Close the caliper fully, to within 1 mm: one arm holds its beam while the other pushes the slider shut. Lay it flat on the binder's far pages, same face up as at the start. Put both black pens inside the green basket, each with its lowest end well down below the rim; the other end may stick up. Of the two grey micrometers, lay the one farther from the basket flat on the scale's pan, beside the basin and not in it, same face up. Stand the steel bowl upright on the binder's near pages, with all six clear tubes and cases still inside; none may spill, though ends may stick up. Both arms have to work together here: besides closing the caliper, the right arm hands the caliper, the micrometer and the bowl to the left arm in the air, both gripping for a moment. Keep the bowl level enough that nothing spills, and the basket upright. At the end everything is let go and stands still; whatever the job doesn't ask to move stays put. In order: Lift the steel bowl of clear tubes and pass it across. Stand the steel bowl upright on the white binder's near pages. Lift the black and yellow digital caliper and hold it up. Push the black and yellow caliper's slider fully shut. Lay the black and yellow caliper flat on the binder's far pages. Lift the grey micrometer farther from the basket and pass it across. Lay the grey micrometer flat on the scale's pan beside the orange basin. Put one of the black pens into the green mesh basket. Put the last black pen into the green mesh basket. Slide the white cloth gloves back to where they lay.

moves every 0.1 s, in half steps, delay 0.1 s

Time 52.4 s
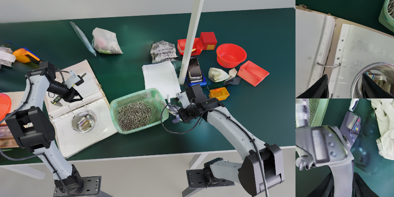C555 R539690357479590539586498551025 L405683381538588528571491431042

R437456498507458511490 L568462454519516494500
R437456498509458512490 L565466456520516492500
R437456496508458513490 L568468454518516492500
R437456496506458513490 L566468454518516492500
R436456496506458513490 L568468454518518492500
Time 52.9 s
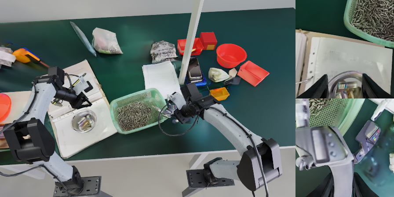C555 R531689356470590532571498571025 L422680369547584526560491420042

R434456495506458513490 L568470454518516492500
R436456494506458513490 L568472454518516492500
R437456492505458515490 L566474452516516491500
R435456491505458515490 L566472452514514490500
R435456491505456515490 L566474454513512488500
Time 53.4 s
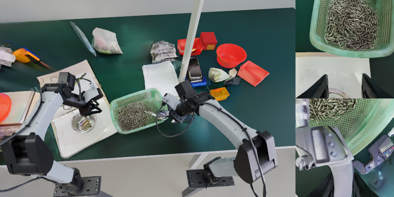C555 R524688355464590523553499585025 L438678359555580523546493412042

R435456491505456515490 L566474454513512488500
R436458489505456517490 L566476452511512487500
R434458489505458517490 L566476452511512487500
R435456487503458516490 L566476452511510487500
R435456487503458516490 L566478454510510489500
